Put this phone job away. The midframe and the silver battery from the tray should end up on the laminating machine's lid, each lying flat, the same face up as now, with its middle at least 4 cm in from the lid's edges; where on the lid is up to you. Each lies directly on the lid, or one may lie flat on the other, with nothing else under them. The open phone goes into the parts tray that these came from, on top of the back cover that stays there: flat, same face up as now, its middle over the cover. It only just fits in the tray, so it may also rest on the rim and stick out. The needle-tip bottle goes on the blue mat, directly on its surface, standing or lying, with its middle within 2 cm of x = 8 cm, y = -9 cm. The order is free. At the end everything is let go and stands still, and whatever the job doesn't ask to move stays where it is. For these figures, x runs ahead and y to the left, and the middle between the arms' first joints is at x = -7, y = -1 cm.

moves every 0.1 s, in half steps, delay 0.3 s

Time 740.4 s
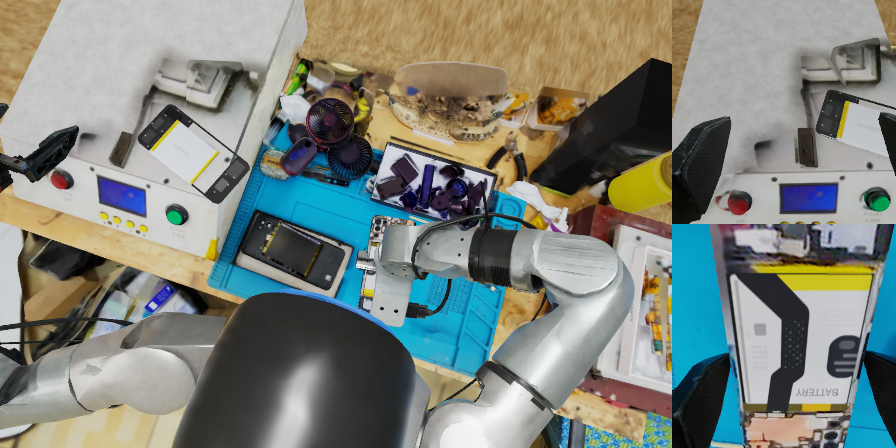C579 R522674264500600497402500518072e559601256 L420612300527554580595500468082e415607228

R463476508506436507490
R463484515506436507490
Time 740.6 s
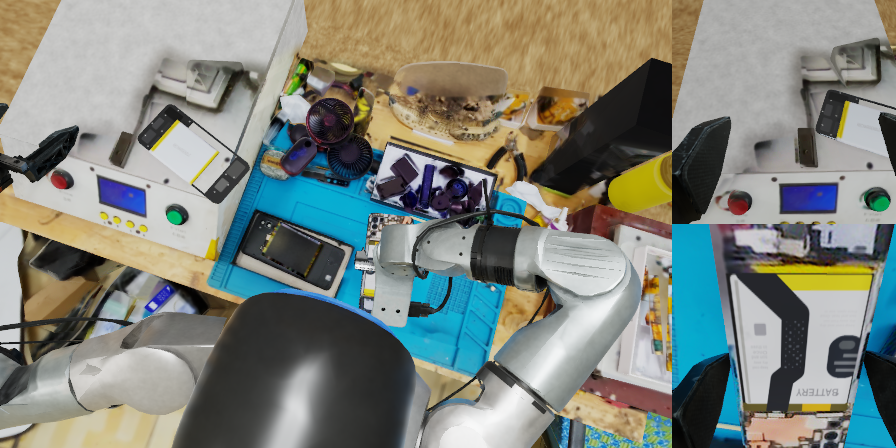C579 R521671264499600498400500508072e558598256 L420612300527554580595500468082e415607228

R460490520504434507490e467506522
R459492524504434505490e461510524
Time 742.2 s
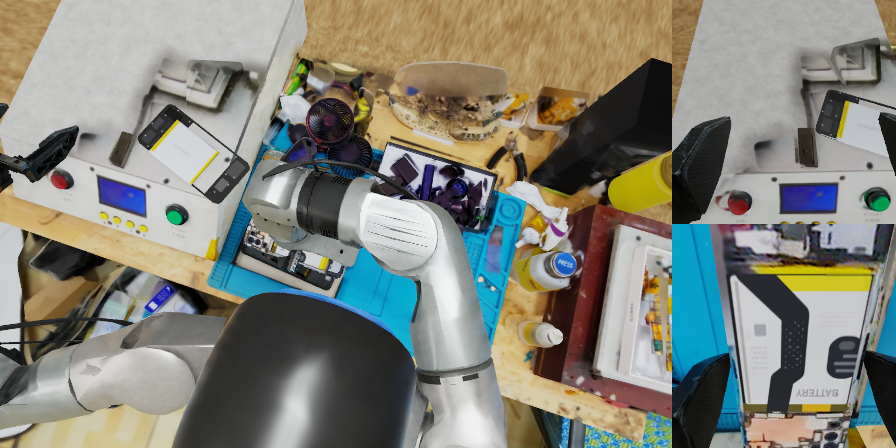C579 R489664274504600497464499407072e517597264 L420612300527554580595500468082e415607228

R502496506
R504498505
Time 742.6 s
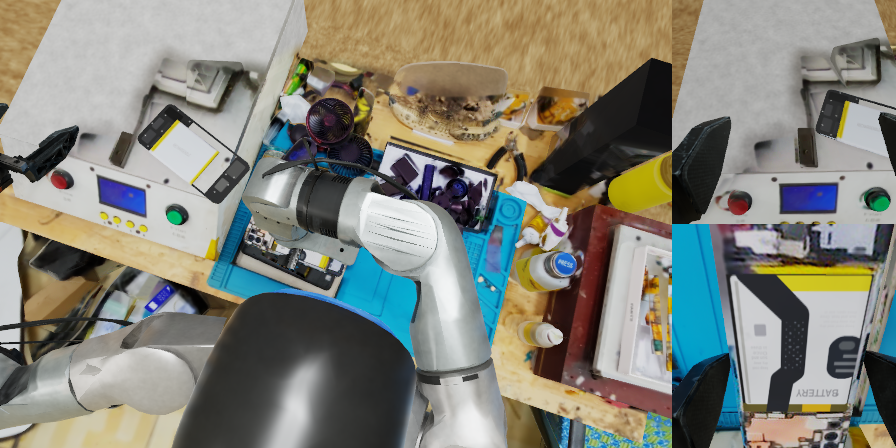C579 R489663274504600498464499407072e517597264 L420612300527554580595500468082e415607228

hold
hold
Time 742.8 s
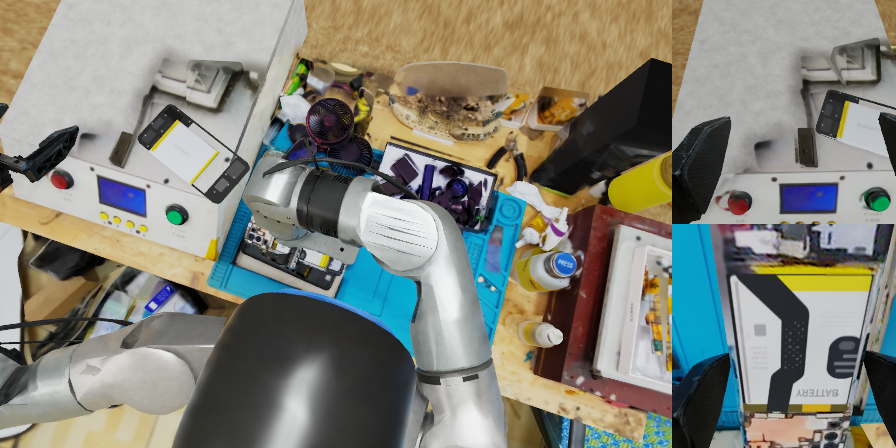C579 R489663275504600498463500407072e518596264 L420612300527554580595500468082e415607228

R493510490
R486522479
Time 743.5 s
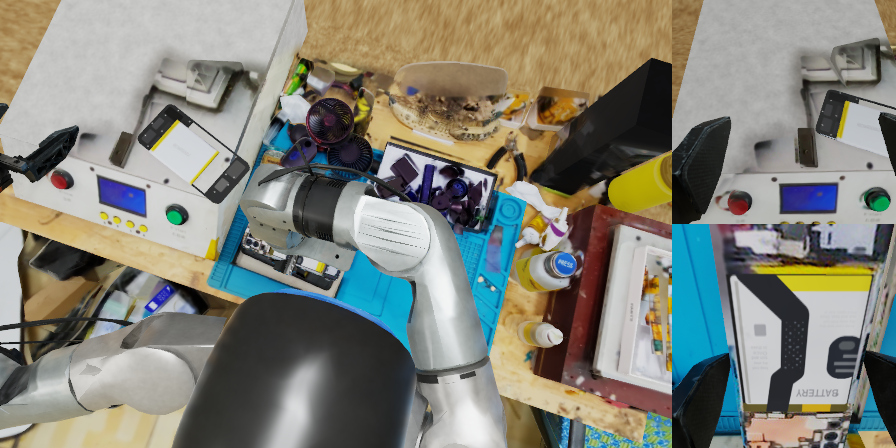C579 R487668272504600500464501407072e516600264 L420612300527554580595500468082e415607228

R498530499
R499520498
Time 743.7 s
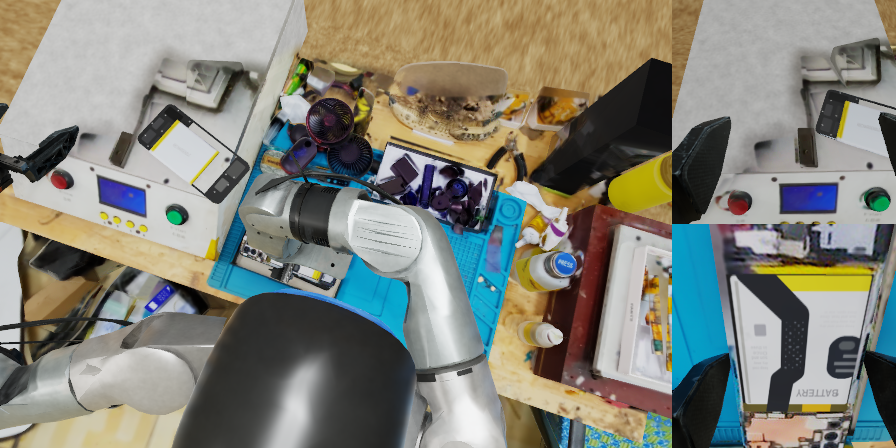C579 R486671270504600498464500407072e515602264 L420612300527554580595500468082e415607228

R499512496
R497504497e496494499
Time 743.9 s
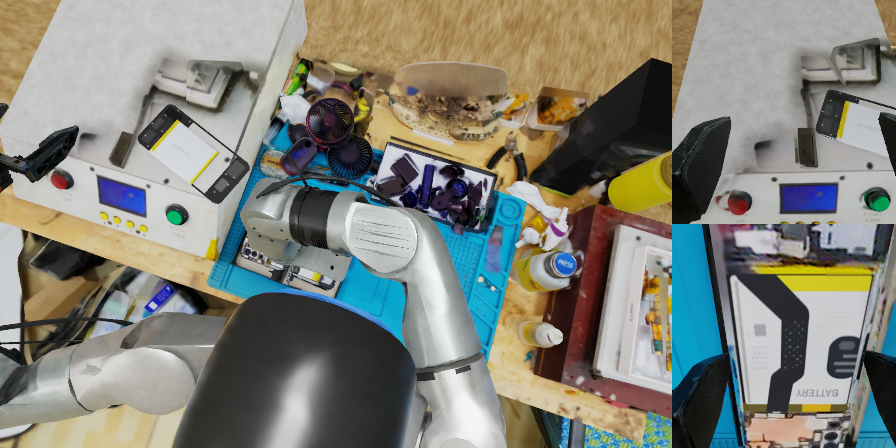C579 R486673270504600499463501407072e515603264 L420612300527554580595500468082e415607228

R498504494e496494499
R498504494
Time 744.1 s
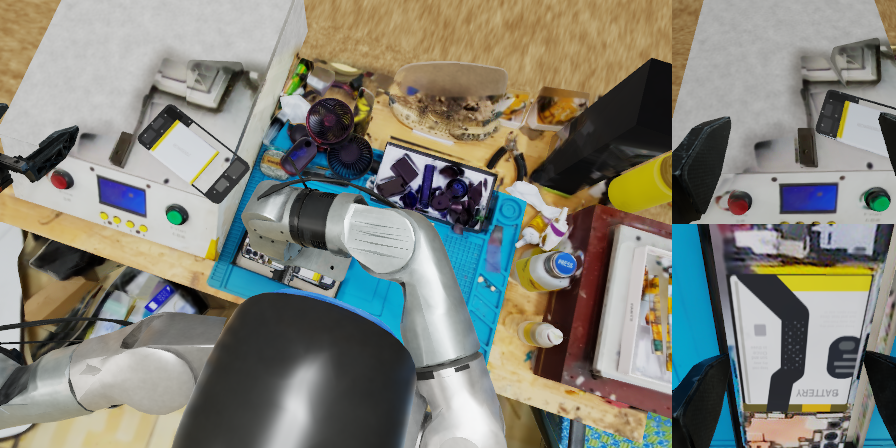C579 R486674270504600499463501407072e515604264 L420612300527554580595500468082e415607228

R498504492
R499502496498500501514
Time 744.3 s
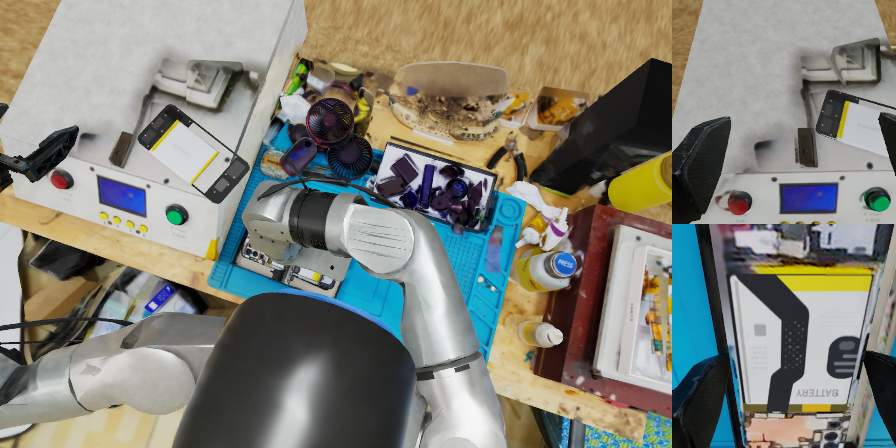C579 R486674271504600500464501407072e514604264 L420612300527554580595500468082e415607228

R499500496498500501505
hold
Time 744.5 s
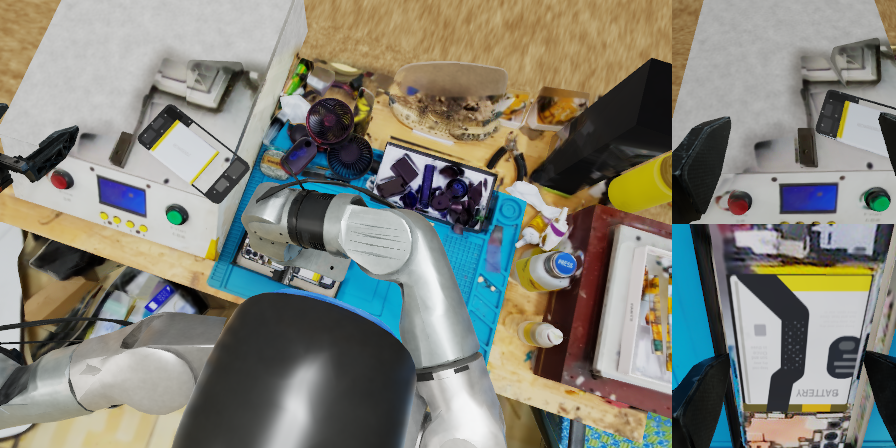C579 R486675270504600499464501407072e514603264 L420612300527554580595500468082e415607228

hold
hold
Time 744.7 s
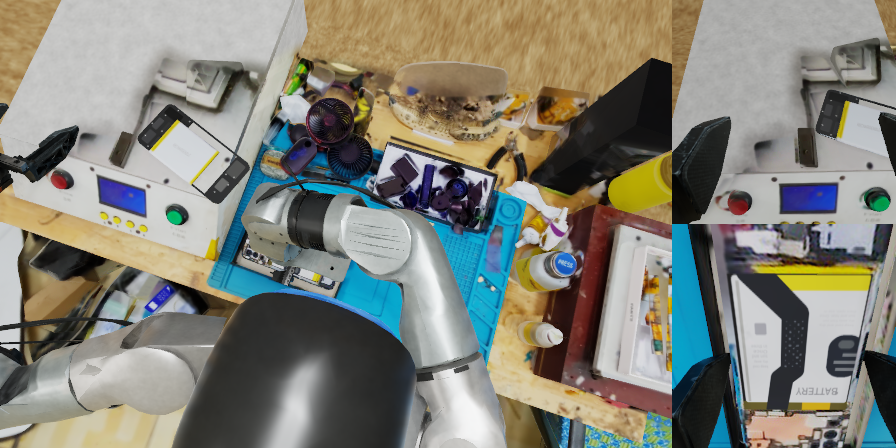C579 R486675270504600499464500407078e514603264 L420612300527554580595500468082e415607228

hold
hold
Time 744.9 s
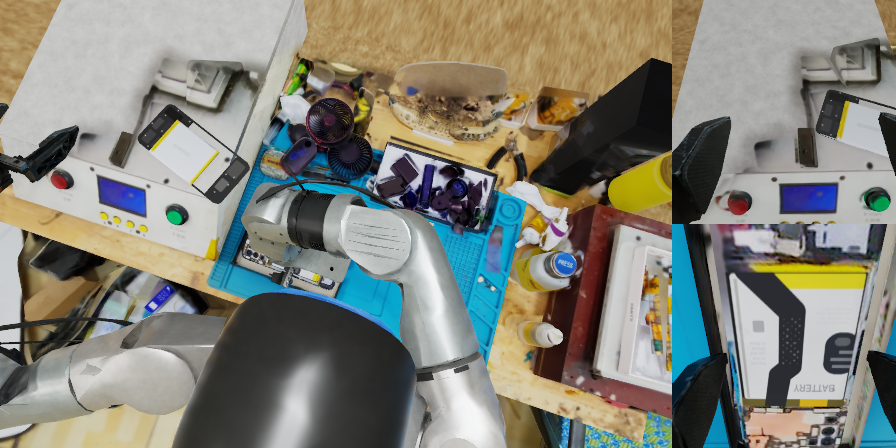C579 R486675270504600498463500407077e514603264 L420612300527554580595500468082e415607228

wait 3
R500484500
R500466500
R508460500499516504500
R518466497498534507500
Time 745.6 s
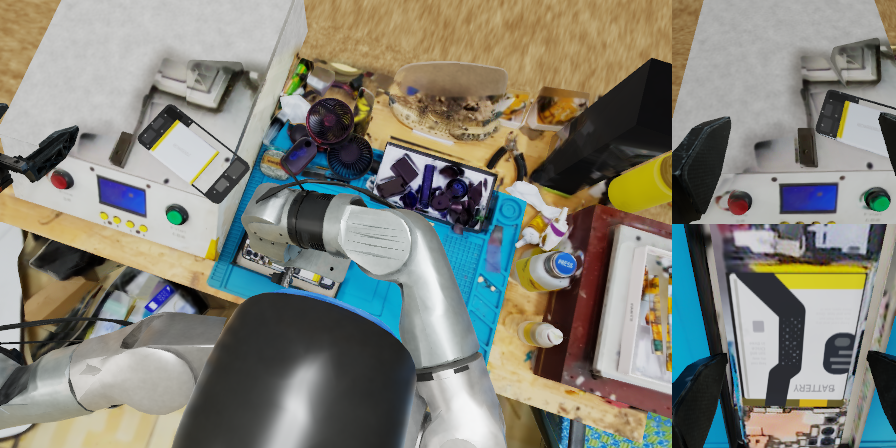C579 R486674270504600499464500407077e514602264 L420612300527554580595500468082e415607228

R531478491496552514500
R542486488494562516500
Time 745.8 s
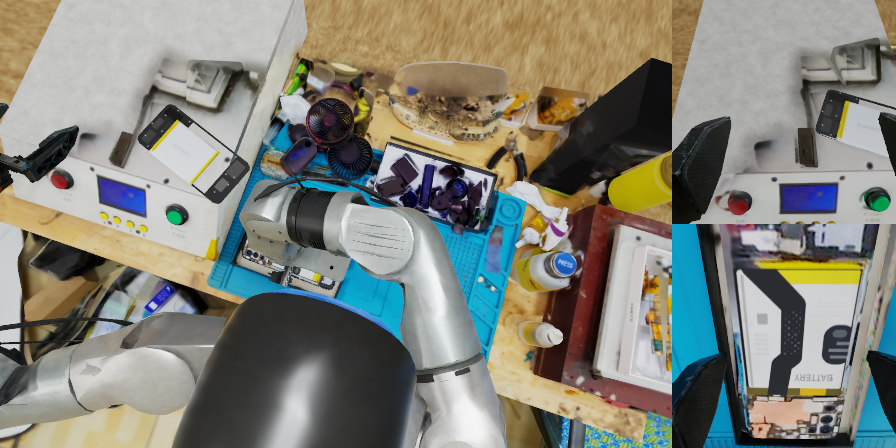C579 R486670270504600499462501408077e516600264 L420612300527554580595500468082e415607228

R554494487496568516500
R553496483496566514500
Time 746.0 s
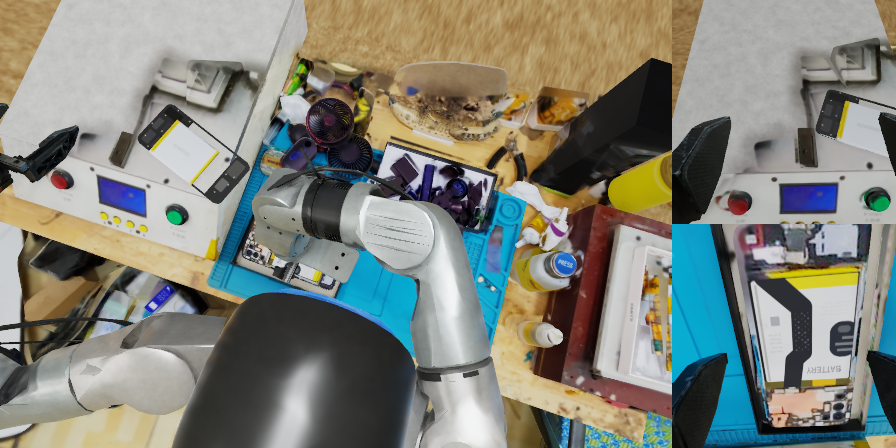C579 R489668271500600499449499414077e522599265 L420612300527554580595500468082e415607228

R553496481497566511474
R553494483498566509474
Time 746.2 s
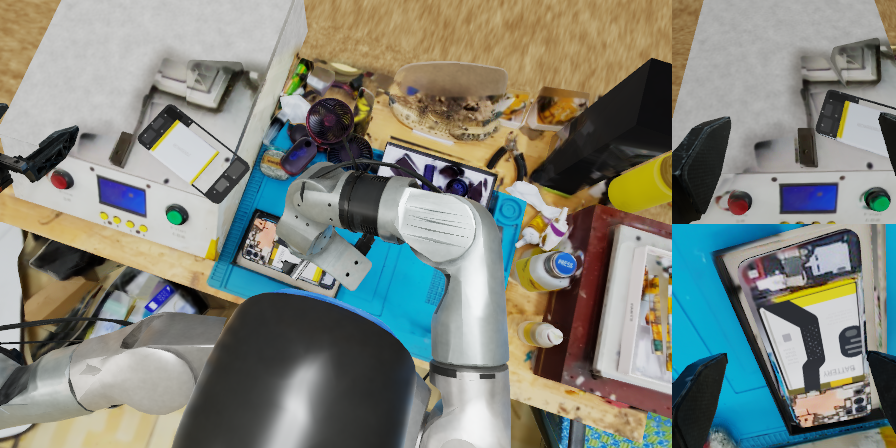C579 R495667271495600499432496427077e532598266 L420612300527554580595500468082e415607228

R553494481498568507485
R555494482498568507500e587520457
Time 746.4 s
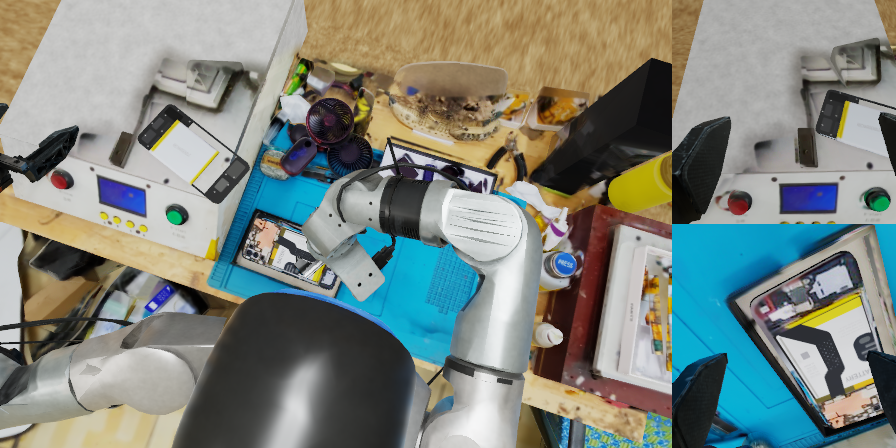C579 R500667270491600500418493443066e541598264 L420612300527554580595500468082e415607228

R557494480495568505500e581522450
R553490481495568505500
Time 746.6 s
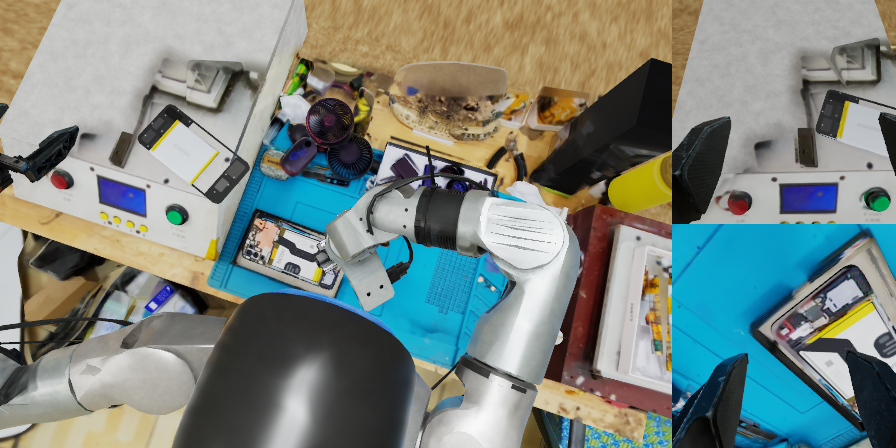C579 R506666269489599502408491461052e549599261 L420612300527554580595500468082e415607228

R551486483495566504500
R550488480493566504500
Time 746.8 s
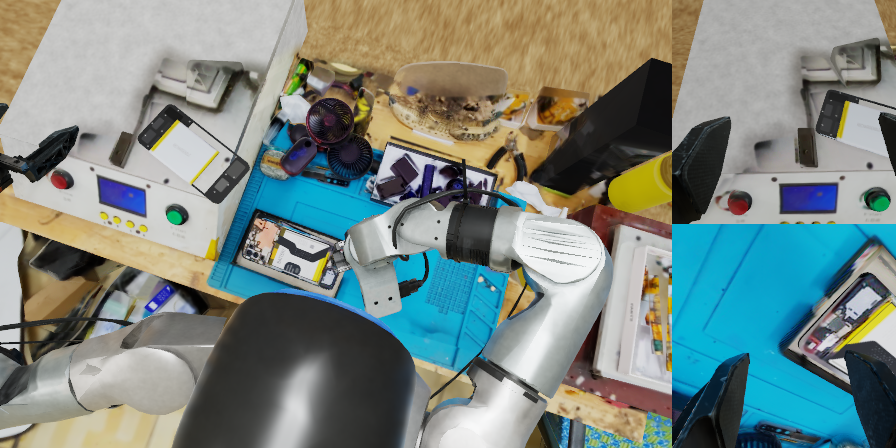C579 R512667267489599502402489483052e556600257 L420612300527554580595500468082e415607228

R554488478493566504500
R554488477491566505500
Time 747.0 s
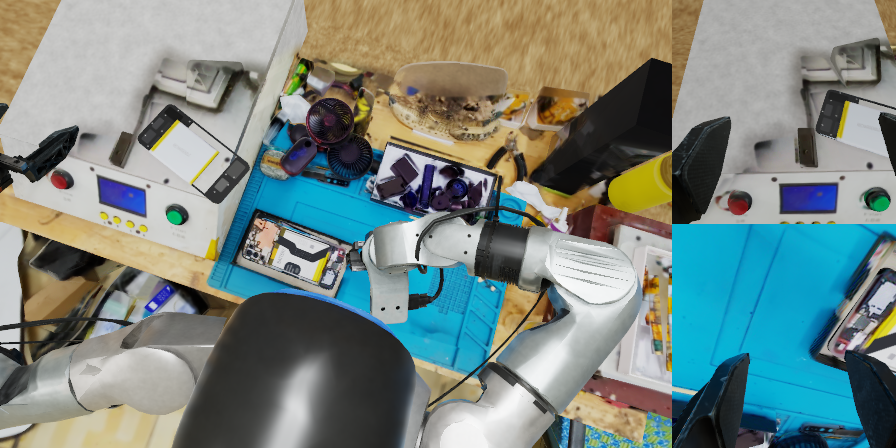C579 R517666265489599503401488504052e563601252 L420612300527554580595500468082e415607228

R553488475491566505500
R552488471490566507500e535498424
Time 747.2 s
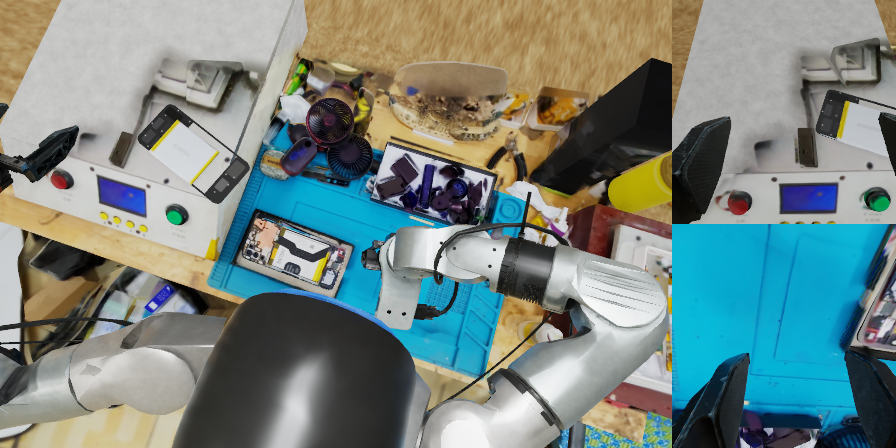C579 R523665264489599504404488525052e567600246 L420612300527554580595500468082e415607228

R552486471490566507500e529496419
R552484471490564507500
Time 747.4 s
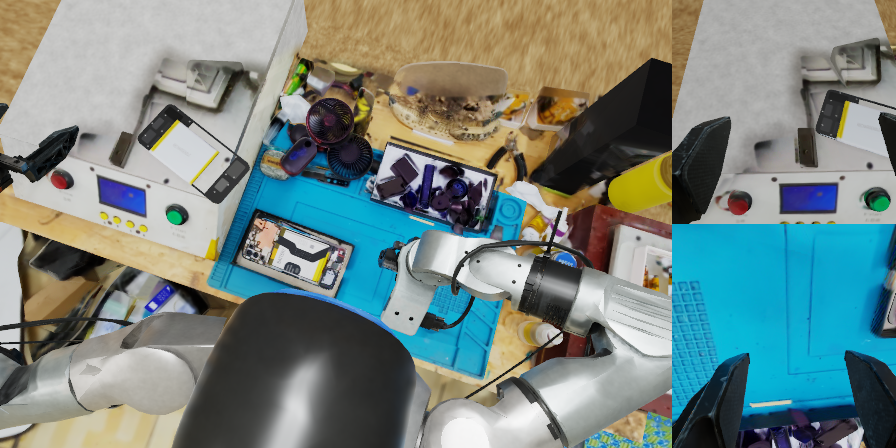C579 R529664262489599503411489545052e571599240 L420612300527554580595500468082e415607228

R553480473490564507500
R554484470488566510500
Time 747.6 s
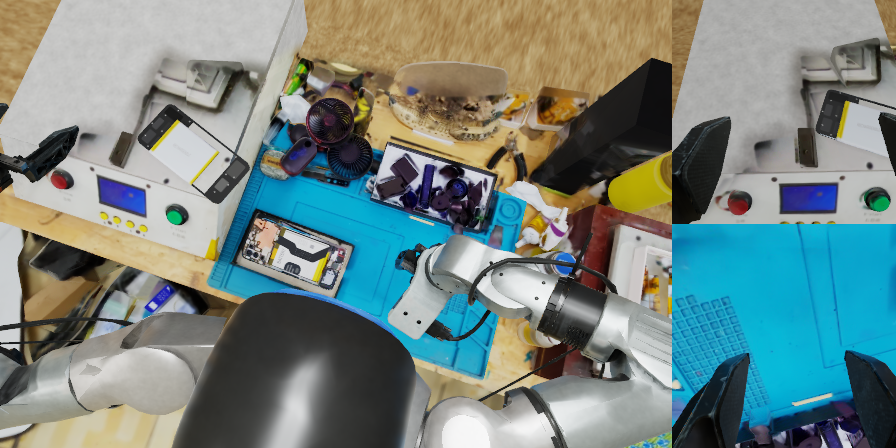C579 R534663259488599502424489564052e574598233 L420612300527554580595500468082e415607228

R553484466489566512500
R554484464489566512500
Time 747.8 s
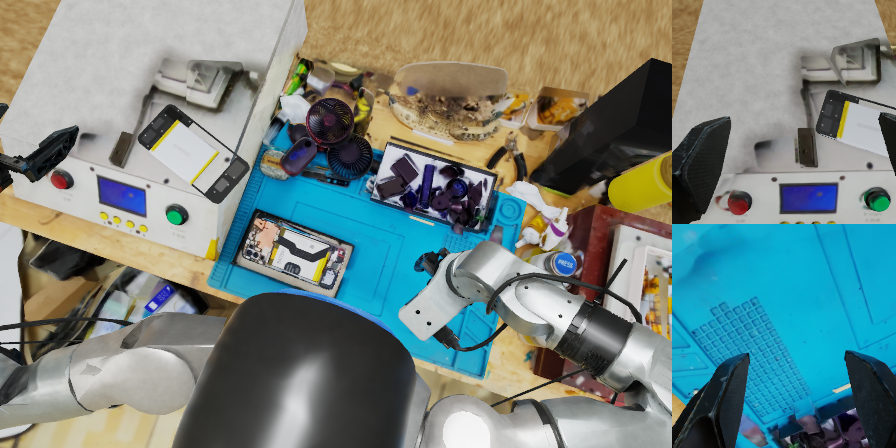C579 R540661257487599502439491578052e575596225 L420612300527554580595500468082e415607228

R554484464489564513500
R554484464487564514500
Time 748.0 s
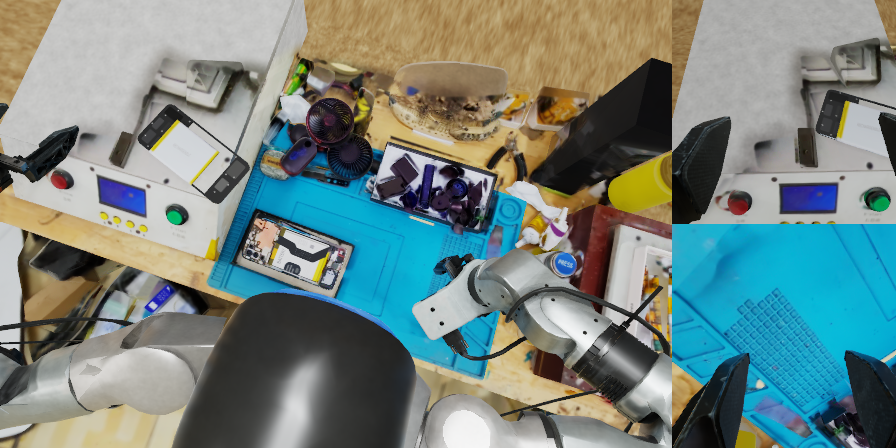C579 R545660254485599502457492590052e575593218 L420612300527554580595500468082e415607228

R559486460487566514500
R561486458489566513500
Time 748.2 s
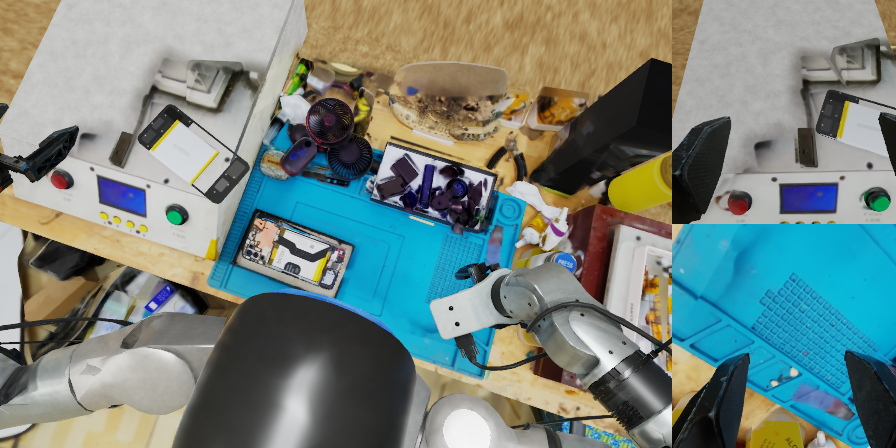C579 R551658251483599503476493597052e574591212 L420612300527554580595500468082e415607228

R559492460491560511500
R552498464494552510500
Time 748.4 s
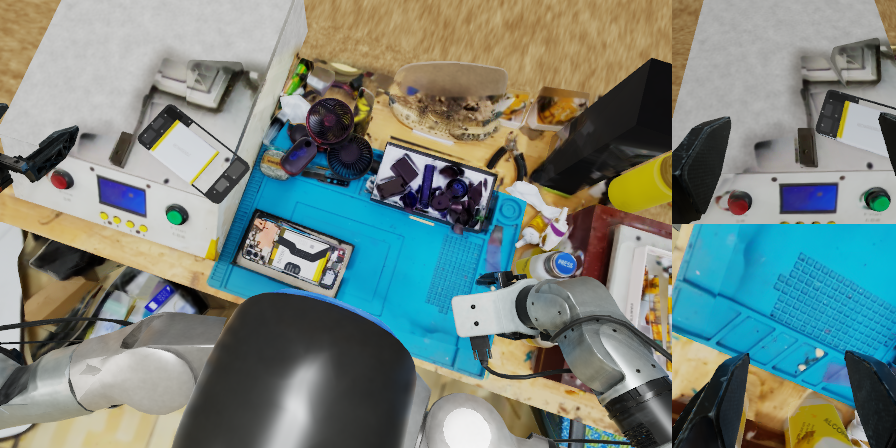C579 R556656248480598504496496600052e572588206 L420612300527554580595500468082e415607228

R531502477496532507500
R515502487497514503500
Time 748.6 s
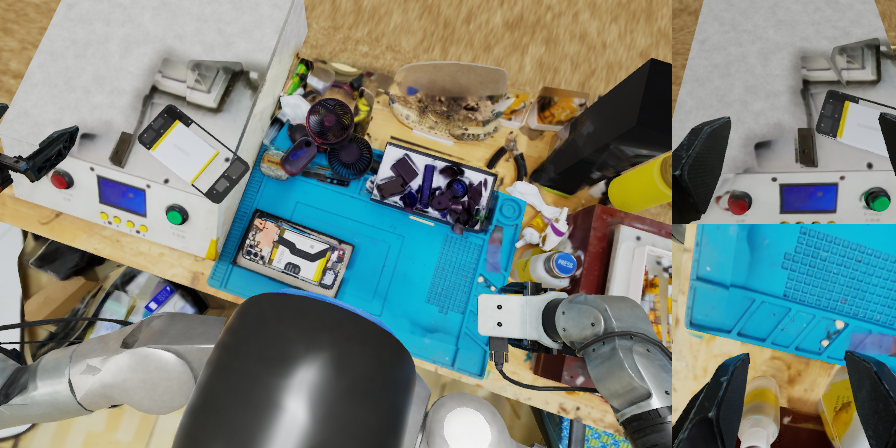C579 R562655244478597506516498599052e570587202 L420612300527554580595500468082e415607228

R501502496
R501502496
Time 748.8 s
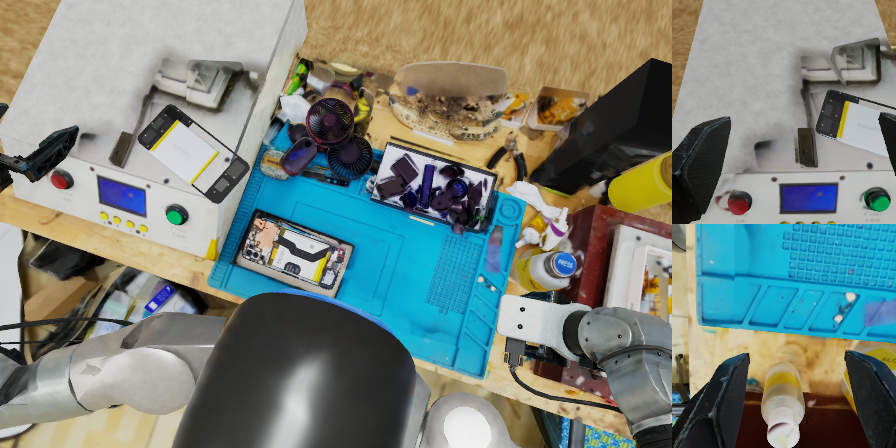C579 R565655242477597507528500596052e569586200 L420612300527554580595500468082e415607228

R501502496
R501502496
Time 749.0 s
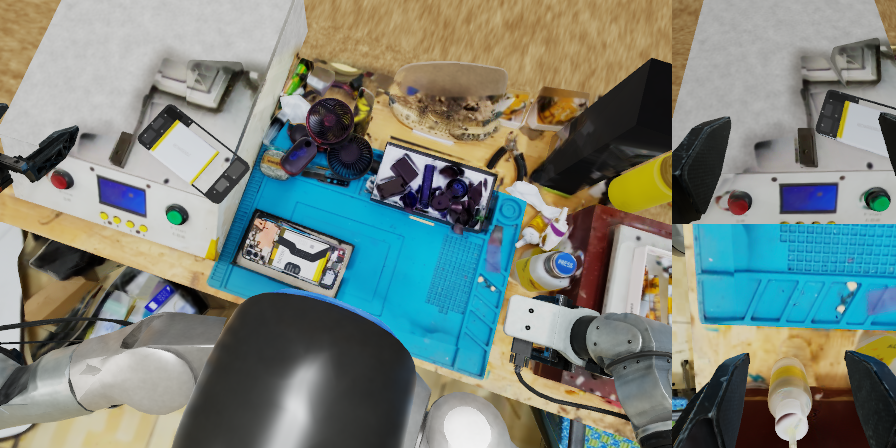C579 R565655242477597507529500596052e568586200 L420612300527554580595500468082e415607228

hold
hold
hold
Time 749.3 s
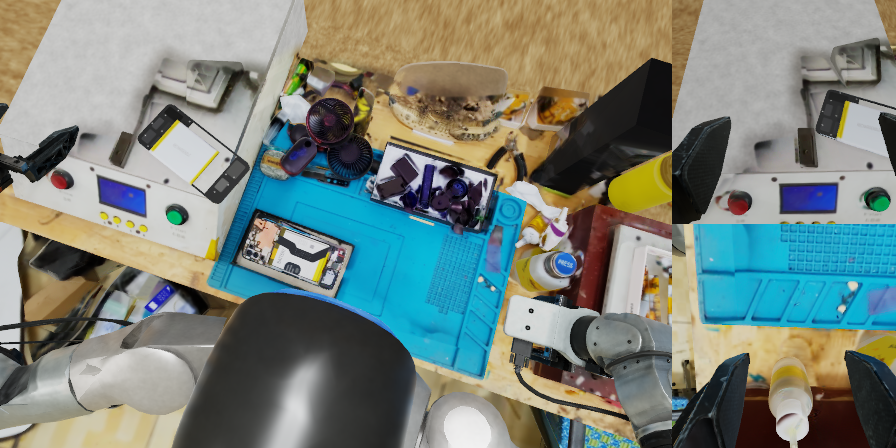C579 R565655242477597507529500596052e568586200 L420612300527554580595500468082e415607228

hold
R517508495
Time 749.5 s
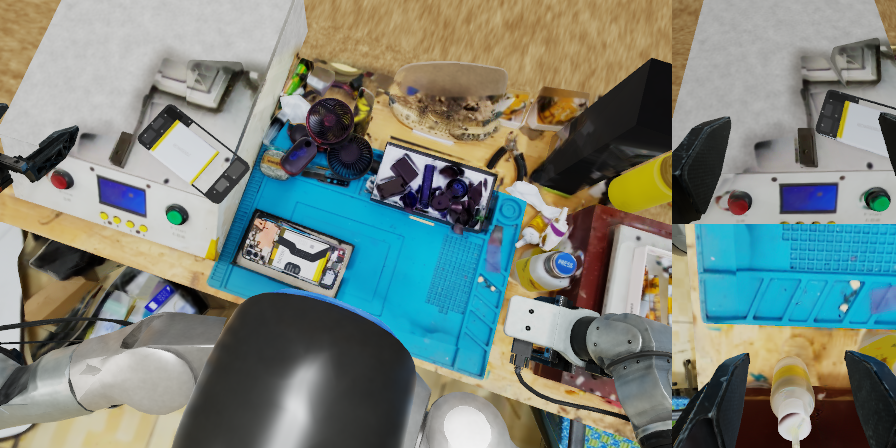C579 R565655242477597507529500596052e568586200 L420612300527554580595500468082e415607228

R538514489
R549520484
R551520483
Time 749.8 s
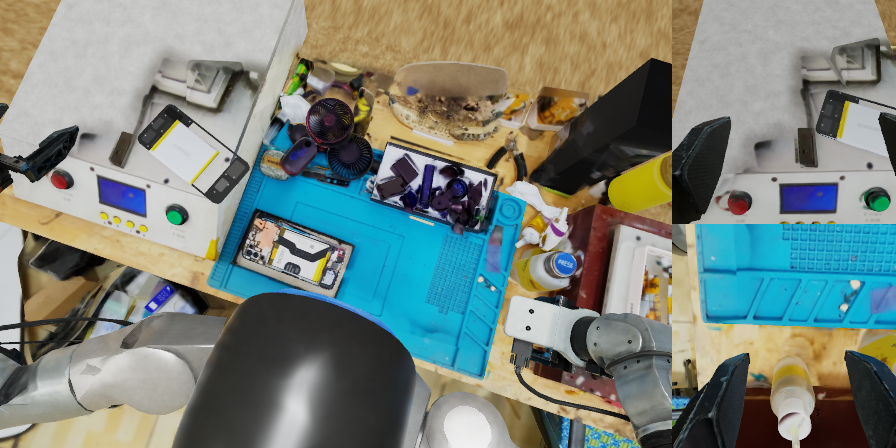C579 R566656242476597507529500596052e569586200 L420612300527554580595500468082e415607228

R544520486
R538520487
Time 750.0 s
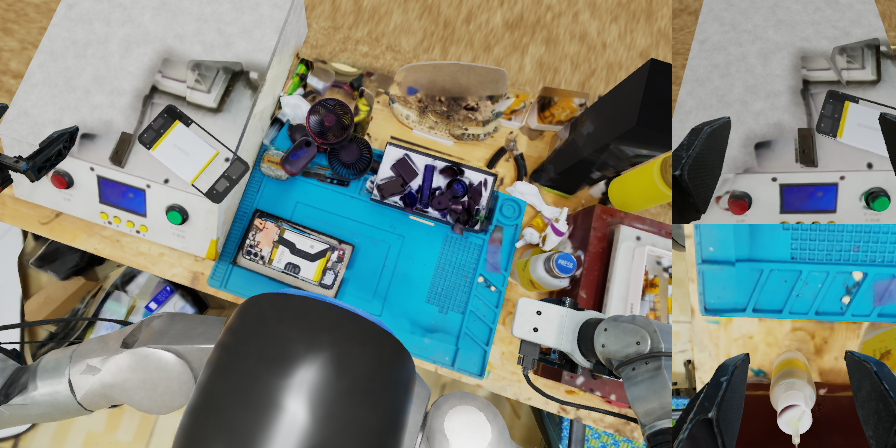C579 R570657240476597506529501596052e569586201 L420612300527554580595500468082e415607228

R524514489
R512506492
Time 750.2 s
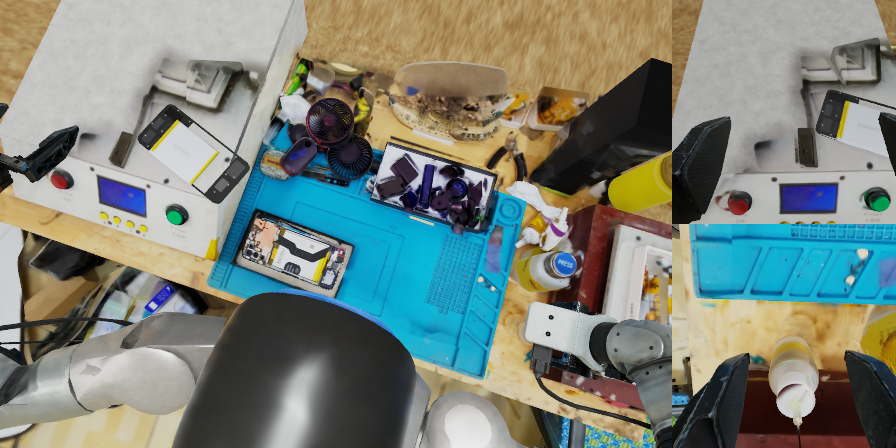C579 R574659239476597506529501596052e570587202 L420612300527554580595500468082e415607228

R505502495
R503502497
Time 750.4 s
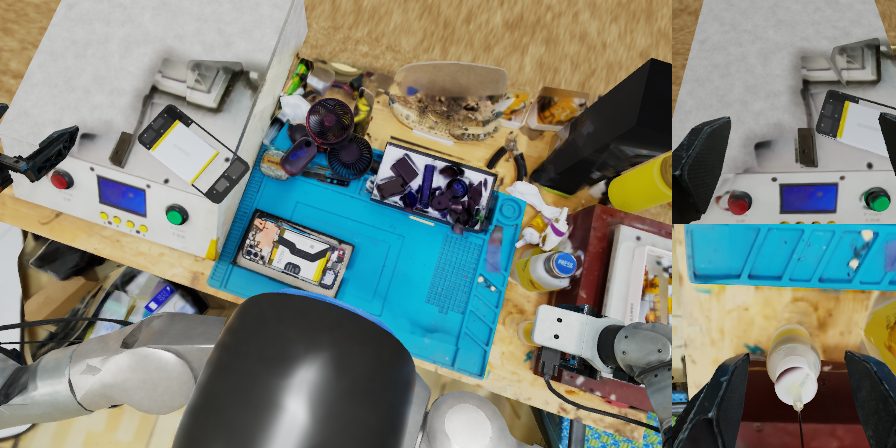C579 R576660239476597506529501596052e571588203 L420612300527554580595500468082e415607228

R503502497500502500460
R503502497499502498460
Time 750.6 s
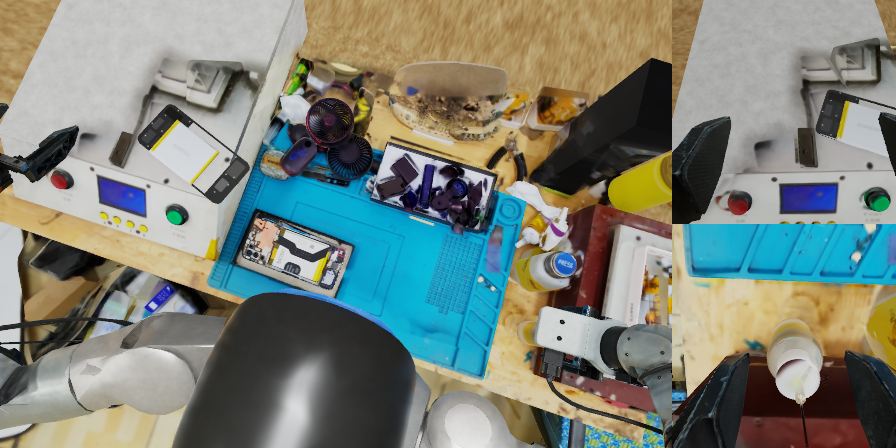C579 R576660238476597506529501596052e571588203 L420612300527554580595500468082e415607228

R503500497500500500471
R501500498500500500488
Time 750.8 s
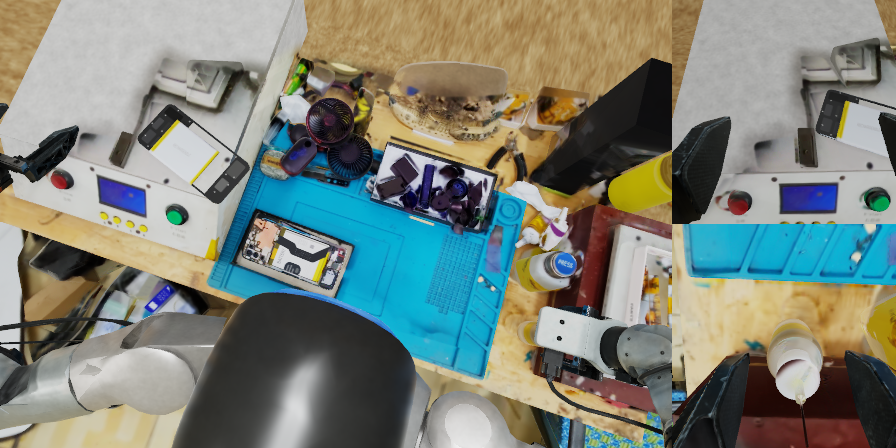C579 R576660238476597506529501596038e571588203 L420612300527554580595500468082e415607228

R501500498500500500488
R499500498500500500488
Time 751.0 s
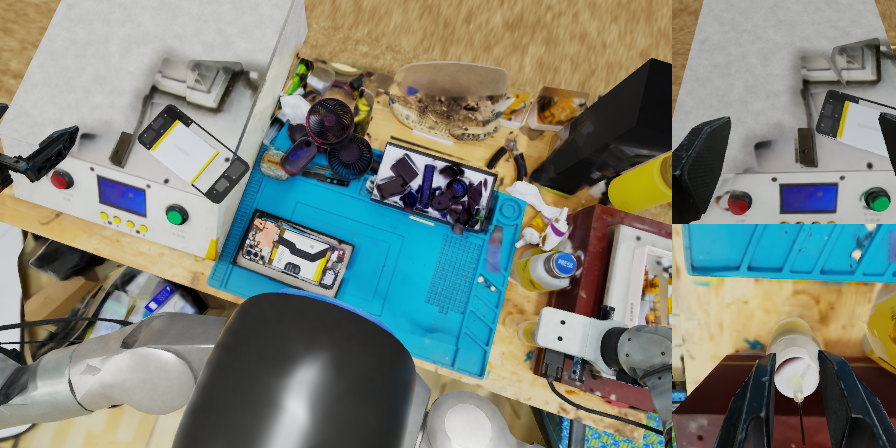C579 R576661238476597507529501596021e571588203 L420612300527554580595500468082e415607228

hold
hold
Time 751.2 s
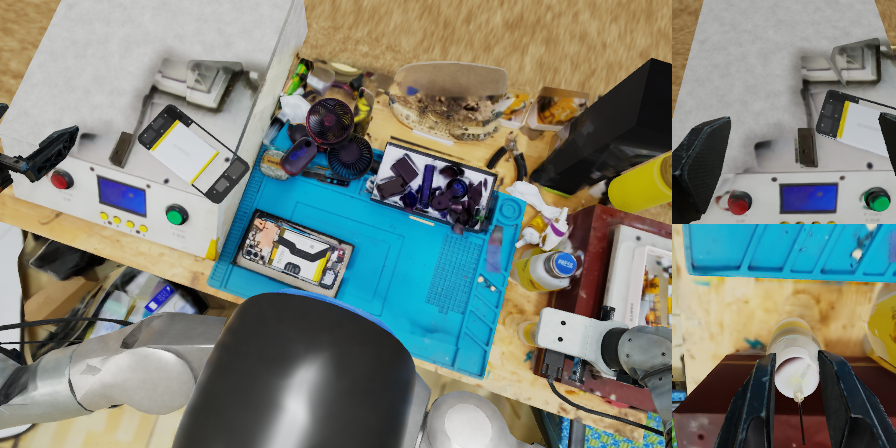C579 R577661238476597507529501596021e571588203 L420612300527554580595500468082e415607228

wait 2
R492480494497490503490
R483462490496482507490
R449450504495462512490
R416452520494448516490
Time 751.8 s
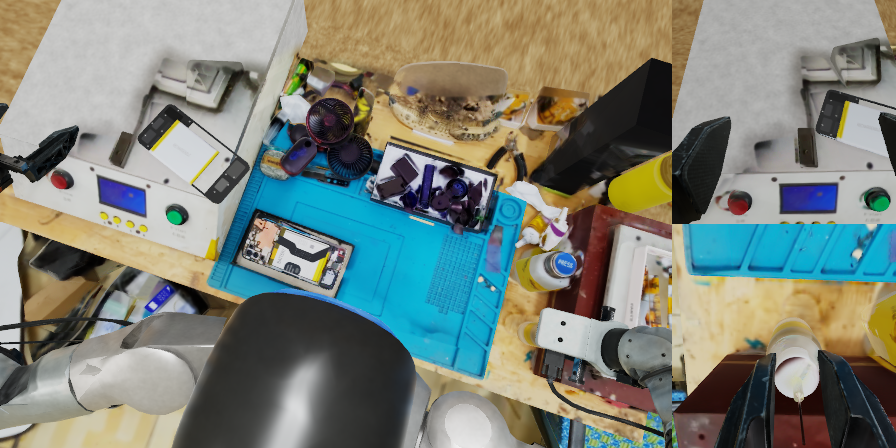C579 R576660237476597505528502596021e570587203 L420612300527554580595500468082e415607228

R389466542497444513490
R380478553500446506490
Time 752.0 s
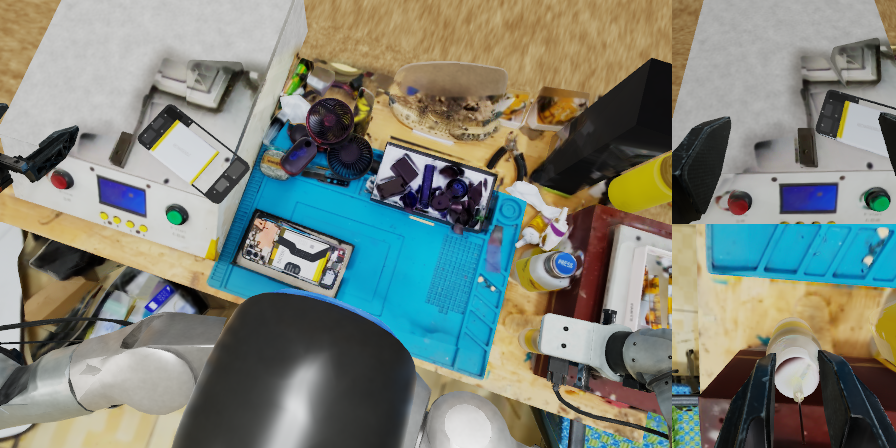C579 R574656236473596501520505598021e570587202 L420612300527554580595500468082e415607228

R374488561504450501490
R376494560507452496490
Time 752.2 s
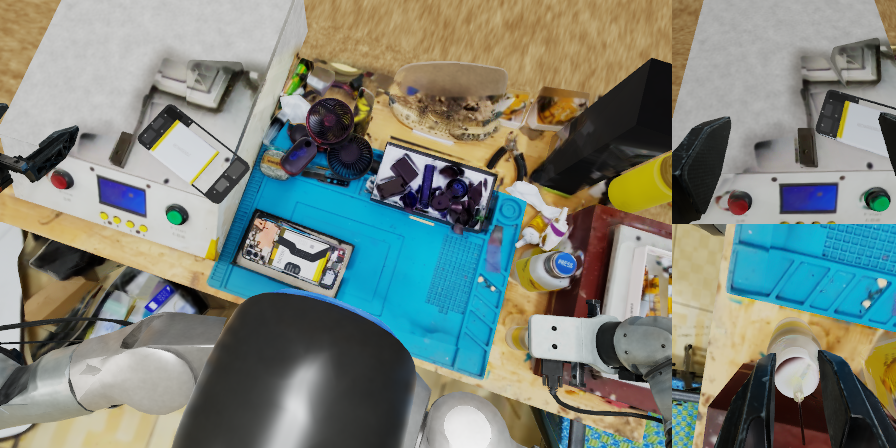C579 R565653239469595494502507600021e570587203 L420612300527554580595500468082e415607228

R380500555509456493490
R380502555512456490490
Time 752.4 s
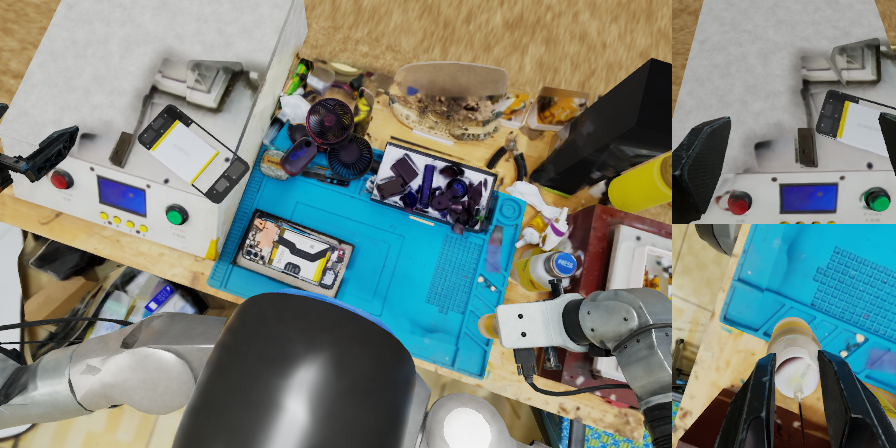C579 R554652244468594490486506599021e572589208 L420612300527554580595500468082e415607228

R402506542512462490490e498548617
R421512531512468490490e487548601
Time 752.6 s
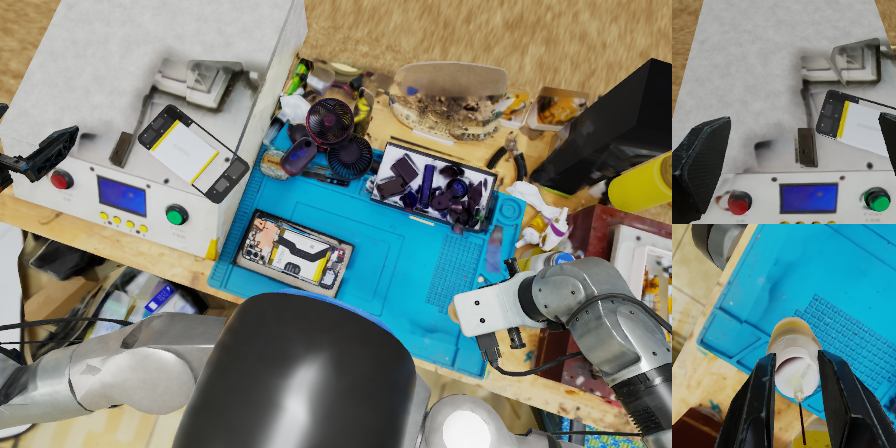C579 R543652249471595487471505596021e574591217 L420612300527554580595500468082e415607228

R457520523511482495490
R483524519511490495490
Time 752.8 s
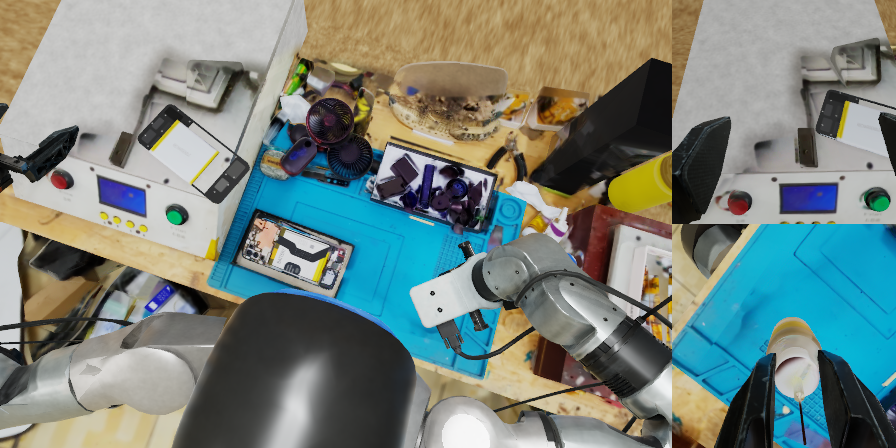C579 R532653253475596485458503591021e575595227 L420612300527554580595500468082e415607228

R499528511507498496490
R498526507
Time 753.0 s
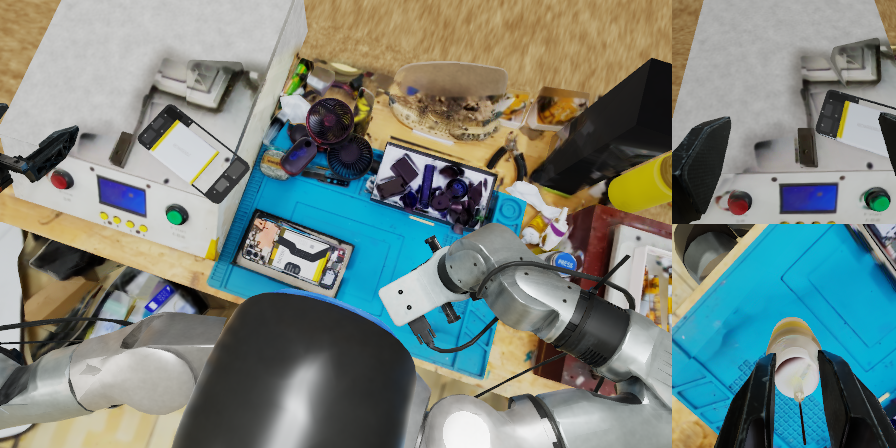C579 R527655254477596485451502587021e574599234 L420612300527554580595500468082e415607228

R498514507
R497504505
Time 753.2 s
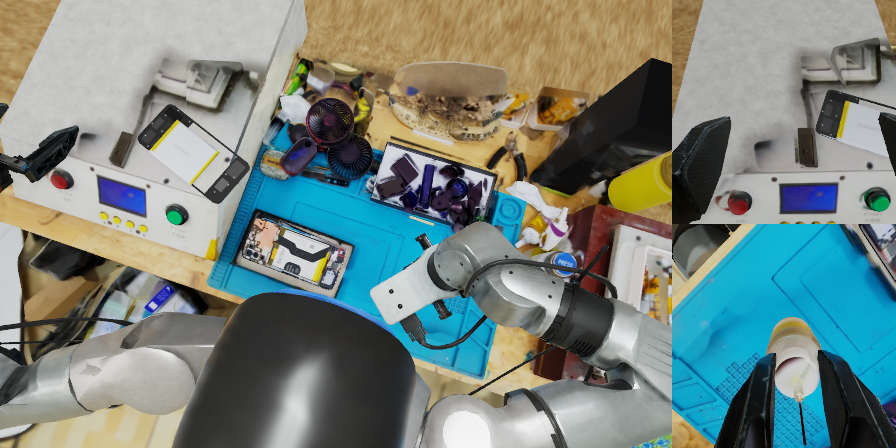C579 R527658255478597486451502587021e573601236 L420612300527554580595500468082e415607228

R497500505
R497500505
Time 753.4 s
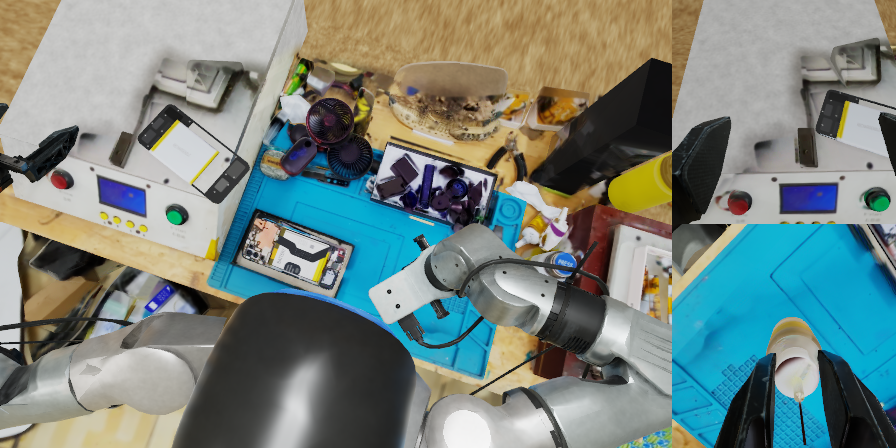C579 R527659255479597486451502587021e573602236 L420612300527554580595500468082e415607228

R497498505
R497498505
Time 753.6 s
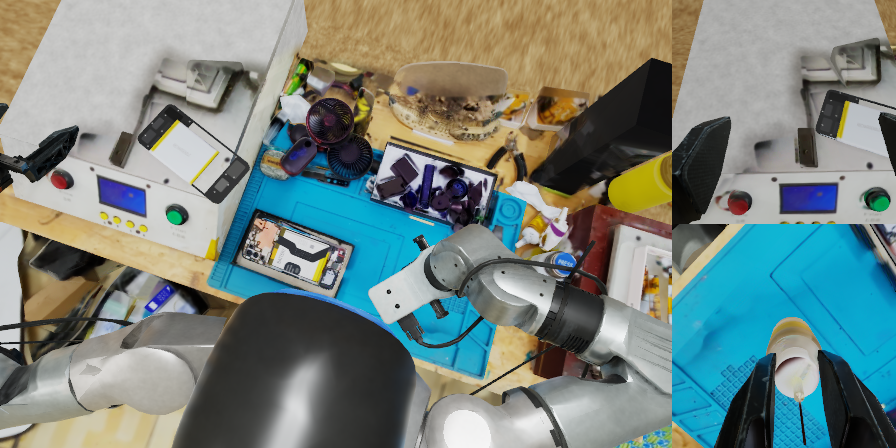C579 R527660255479597486451502587021e573602236 L420612300527554580595500468082e415607228

R497498505502498501527
R497500505502498501527
R499498502500498500519
hold
